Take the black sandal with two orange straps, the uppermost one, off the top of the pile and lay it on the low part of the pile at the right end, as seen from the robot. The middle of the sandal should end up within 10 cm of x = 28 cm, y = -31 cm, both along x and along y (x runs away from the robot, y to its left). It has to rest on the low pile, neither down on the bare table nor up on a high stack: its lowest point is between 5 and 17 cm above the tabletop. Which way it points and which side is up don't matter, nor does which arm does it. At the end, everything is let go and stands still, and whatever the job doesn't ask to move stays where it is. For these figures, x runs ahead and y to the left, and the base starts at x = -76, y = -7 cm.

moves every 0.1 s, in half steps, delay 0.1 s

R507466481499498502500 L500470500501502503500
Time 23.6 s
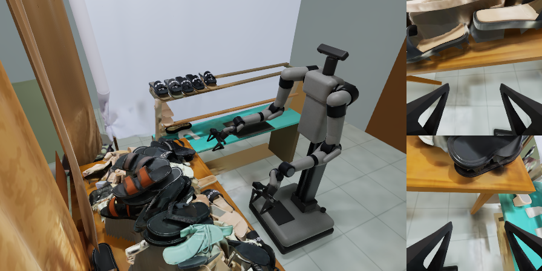C534 R509755591427566484463480591089e622703625 L563755460437566459462520590089e668702514

R518432462497494501500 L501440496501506503500
R522404444494492504500 L503418497503510503500
R526404441494490504500 L509416493501510503500
R528406440494490504500 L509412495502512505500
R533412440495488502500e507506483 L511420500504514506500
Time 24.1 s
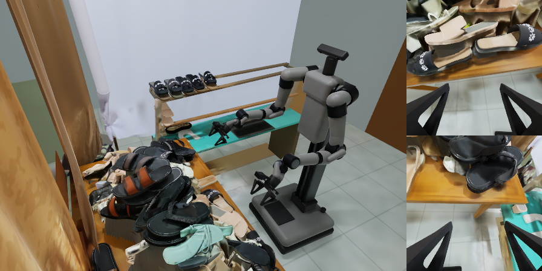C534 R514733580425563478459483590089e624703625 L562733460429562465469517593089e672701510

R532410437494488504500e505504478 L510418496502514505500
R533410429491486505500 L509418499502516505500
R532410427491486505500 L507414499504518506500
R528406430491486505500 L506412496503518508500
R528398425491486507500 L505412498503516508500
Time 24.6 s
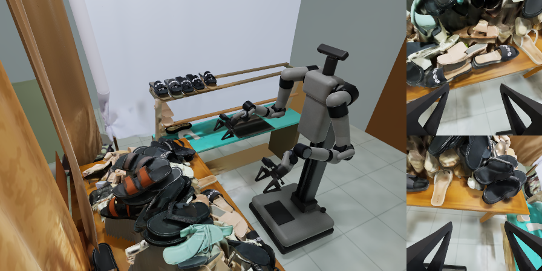C534 R521712565426559467451486586089e623703620 L564712460421557477481513597089e677697502

R531400424491486507500 L503408499503518508500
R533404423491486507500 L503408499503518508500
R531404422491486507500 L504406495501516507500
R532406420491488505500 L503406499501516507500
R534406421493488506500 L503406499503516508500
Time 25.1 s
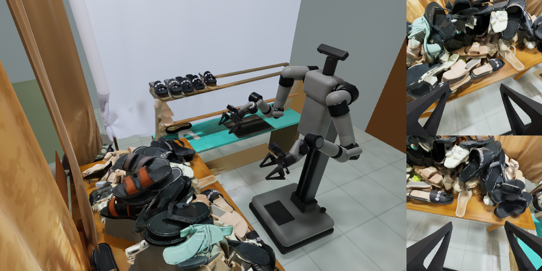C534 R529690547428554456443489581089e617699611 L565688459414550491495510599089e678690494

R536406417493488508500 L504406500502514505500
R535408419493490508500e483474429 L504406500502512505500
R536412417494490504500e489470420 L502404501502512505500
R540416412493490501500 L503404497502510505500
R524448445495494502500 L503442499
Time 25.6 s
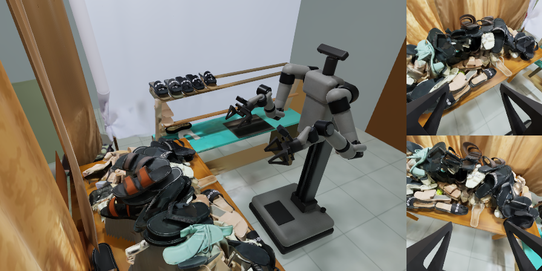C534 R537669527430548448437492577089e613694597 L565665460410545501506509599089e676683488

R510478480 L501482496
L503508499
R498506504 L502510501
R498506504 L503510499
R498506504 L503510499
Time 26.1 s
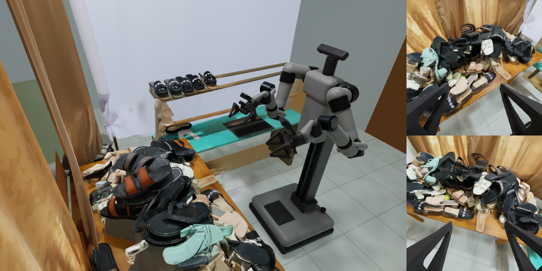C534 R539665523430546445435492576089e612691592 L566660459410543501506510599089e675680486

R499504502 L500506500
R499504502
hold
hold
hold
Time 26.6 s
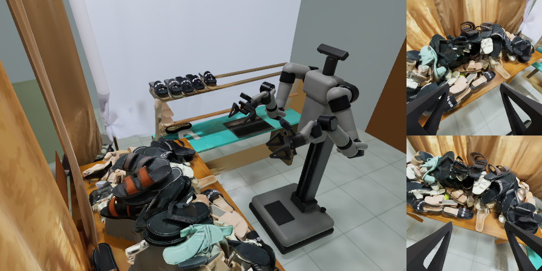C534 R539666524430546446436492576089e612691592 L566662458410544501506509599089e675680486

hold
B504502500
B509504500
B513506500
B517507500
B518507500
B518508500
B518508500
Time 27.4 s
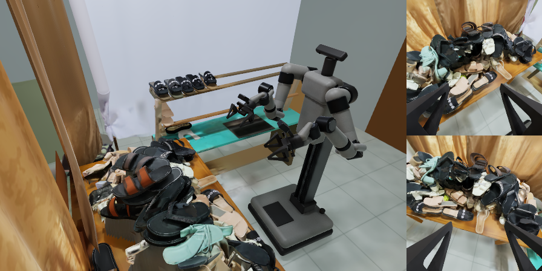C534 R535666521430546446436492576089e609691589 L562662455410544501506509599089e672680483

B518508500
B518508500
B518508500
B518508500
B518507500
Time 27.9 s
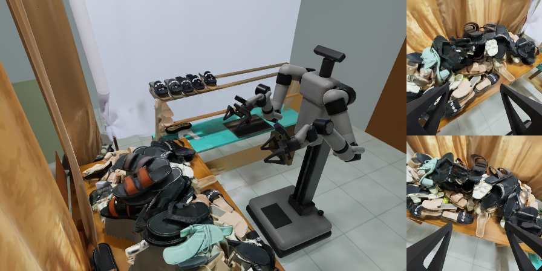C534 R531666517430546446436492576089e605691585 L558662451410544501506509599089e668680479

B518507500
B518507500
B518508500
B518508500
B518508500
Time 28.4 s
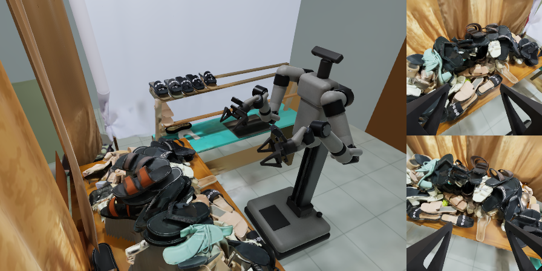C534 R526666512430546446436492576089e600691580 L553662447410544501506509599089e663680474

B518508500
B518508500
B518508500
B518508500
B517508500
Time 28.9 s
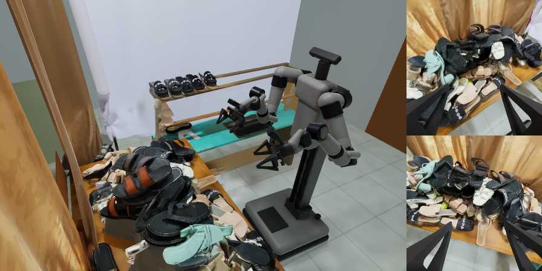C534 R521666508430546446436492576089e595691576 L549662442410544501506509599089e658680470

B517508500
B517507500
B518507500
B518507500
B518508500
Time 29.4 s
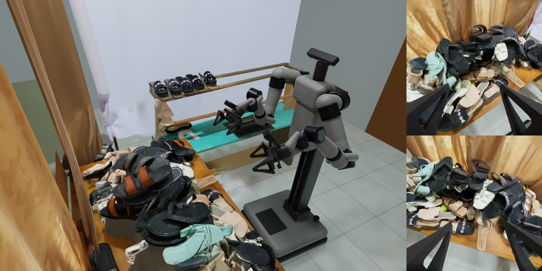C534 R517666504430546446436492576089e591691572 L544662438410544501506509599089e654680466

B518508500
B518508500
B518508500
B518508500
B518508500
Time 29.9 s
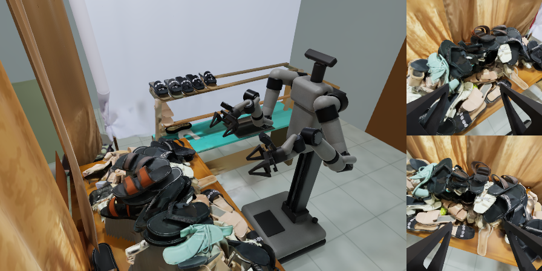C534 R513666499430546446436492576089e586691567 L540662434410544501506509599089e649680461

B518508500
B518508500
B518507500
B518507500
B518507500
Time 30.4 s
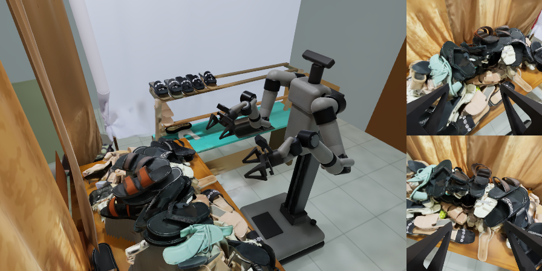C534 R508666495430546446436492576089e582691563 L535662429410544501506509599089e645680457

B518508500
B518508500
B518508500
B518508500
B518508500
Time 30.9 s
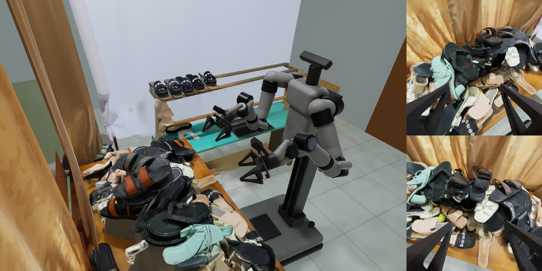C534 R504666491430546446436492576089e578691559 L531662425410544501506509599089e640680453

B517508500
B517508500
B518508500
B518508500
B518508500
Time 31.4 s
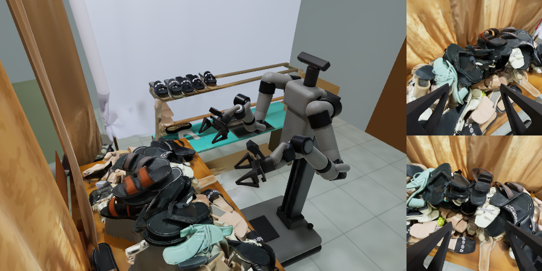C534 R499666486430546446436492576089e573691555 L527662421410544501506509599089e636680449

B518507500
B518507500
B518507500
B518508500
B518508500
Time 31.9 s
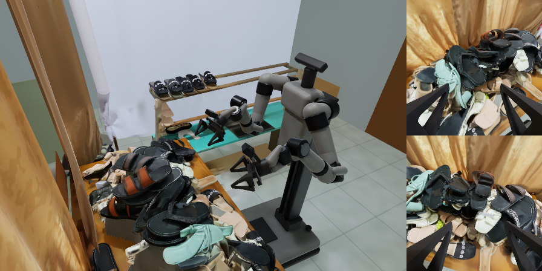C534 R495666482430546446436491576089e569691550 L522662417410544501506509599089e632680444

B518508500
B518508500
B518508500
B518508500
B518508500
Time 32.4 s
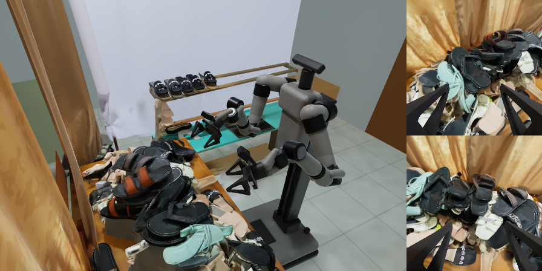C534 R490666478430546446436491576089e564691546 L518662412410544501506509599089e627680440

B518508500
B518507500
B518507500
B518507500
B517508500
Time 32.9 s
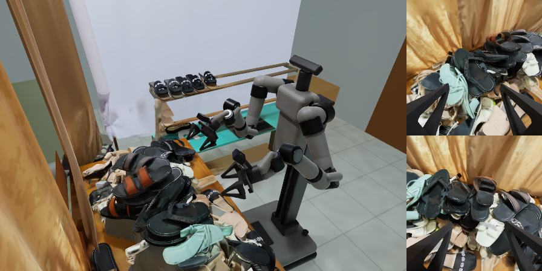C534 R486666474430546446436491576089e560691542 L513662408410544501506509599089e623680436

B517508500
B518508500
B518508500
B518508500
B518508500
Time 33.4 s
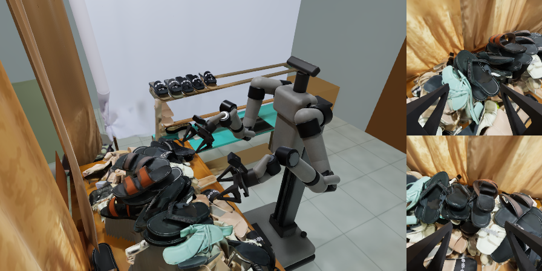C534 R482666470430546446436491576089e556691538 L509662404410544501506509599089e619680432

B518508500
B518508500
B518508500
B518507500
B518507500
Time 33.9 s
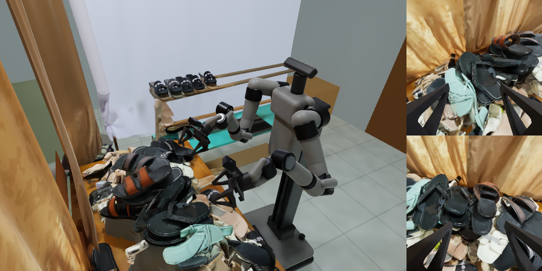C534 R478666465430546446436491576089e551691534 L505662400410544501506509599089e614680428

B518507500
B518508500
B518508500
B518508500
B518508500
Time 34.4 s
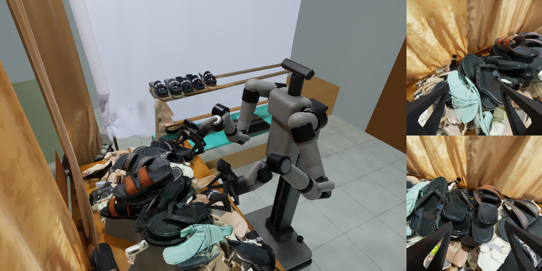C534 R473666461430546446436491576089e547691529 L500662396410544501506509599089e610680423

B518508500
B513506500
B508504500
hold
hold
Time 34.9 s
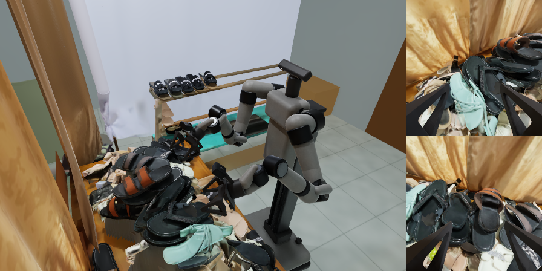C534 R470666458430546446436491576089e543691525 L497662392410544501506509599089e606680420

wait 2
R485522505505508489500
R468542509508516480500
R464544509508522475500
R472534506508522475500
R478530502506520474500
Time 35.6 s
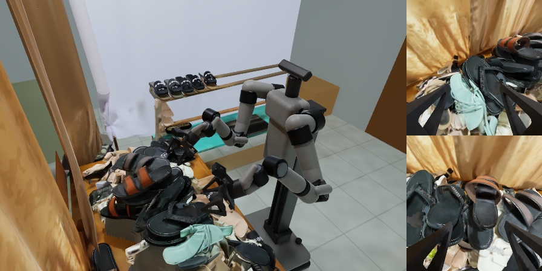C534 R463677460432561460446495584089e544688519 L497662392411545502506509599089e606679420

R480522503505518476500 L500496500
R487510501504512484500 L499490497
R490504498503508488500 L501496498
R489506500502508490500
R488510504502508490500
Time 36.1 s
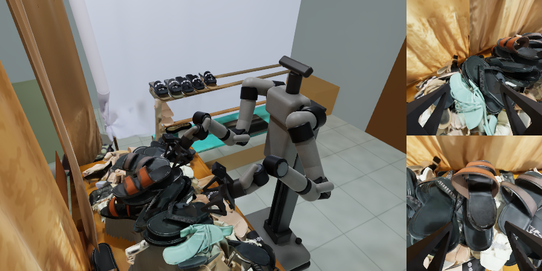C534 R459683462438573471456498590089e545681512 L497661392411545502506509599089e608677421

R490504498500506494500
R490504498500504496500
R492502499500504496500
R489502500500504496500
R491498496502504496500
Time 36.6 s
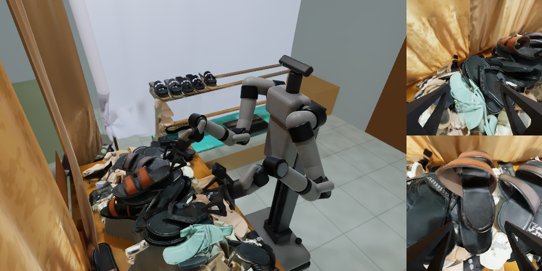C534 R457686463441577475460500591089e545678510 L497662392411545501506509599089e608677421

R493494497
R498490495
R497490497
R497492497
R497492497
R497492497
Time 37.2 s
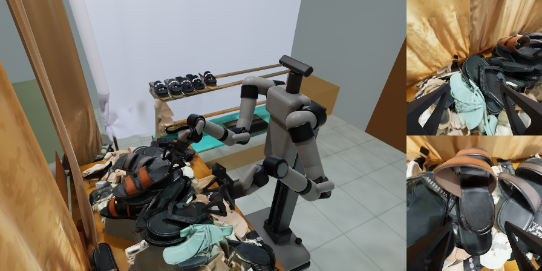C534 R457687463442578476461499592089e544676508 L497662392411545501506509599089e608677421

R499492497
R498494499
hold
hold
hold
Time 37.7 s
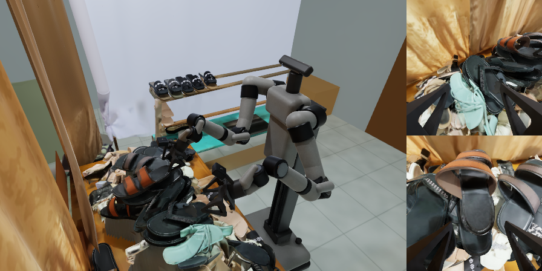C534 R456686462441577476461499592089e544676508 L497662392411545501506509599089e608677421

hold
R485512494496500500500
R470526488494500500500
R470536490
R474532489498498499500
R479524489
R482520491e504488484
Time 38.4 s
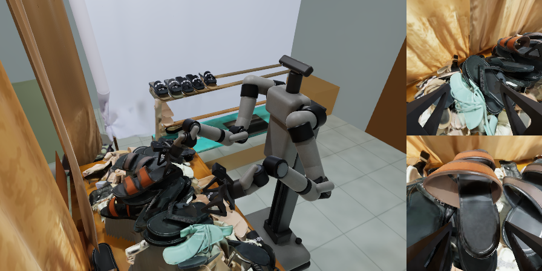C534 R450692460441576473461503592089e542675509 L497662392411545501506509599089e608677421

R488516493e508488480
R492512488
R499514493499500497460
R499510502501500498460
R501500503500500500460
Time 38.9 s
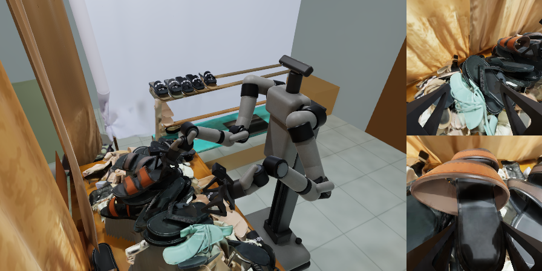C534 R447696458441576472460503592071e542673507 L497662392411545501506509599089e608677421

R502500501500500500460
R502502501500500500460
R502502501500500500460
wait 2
R502480501
R502464501
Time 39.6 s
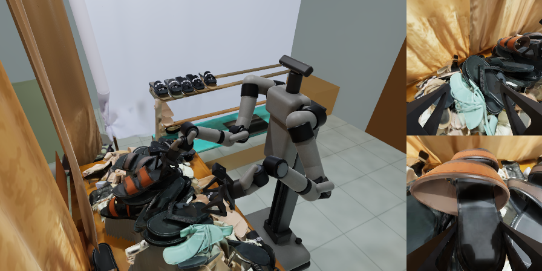C534 R447695458442576472460503592071e542673507 L497662392411545501506509599089e608677421

R502436501497500507490
R501414498494500515490
R500388494491500522490
R503388497492500520490
R500424500495502513490
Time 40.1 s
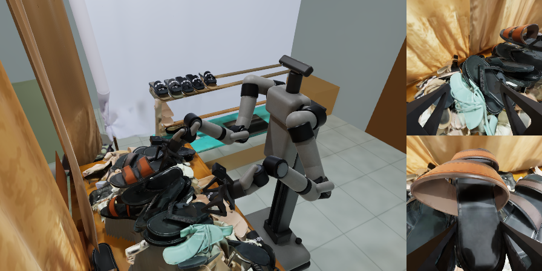C534 R448681459436571470460503592071e542673507 L497662392411545501506509599089e608677421

R499460497497502507490e503490488
R500486496
R501488492
R500488494
R500488494
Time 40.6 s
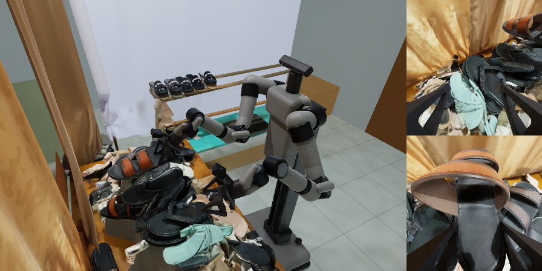C534 R448675460433568470461502592071e543672505 L497662392411545501506509599089e608677421

R500488494
R500488494
R501492498
R500494500
hold
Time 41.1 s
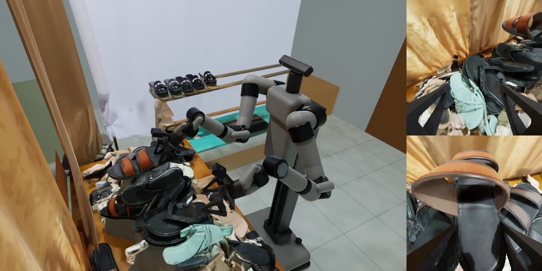C534 R448674459432567469461503592071e542672506 L497662392411545501506509599089e608677421

hold
hold
R491498529
R483498558
R477498579504504500490
R473502582505506498490
